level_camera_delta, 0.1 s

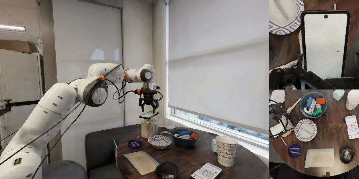R 97 235 939, -1 100 1, -84 -1 55, 88. Camera 411, 0 7 100, 100 2 0

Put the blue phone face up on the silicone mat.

R504498501499498500500
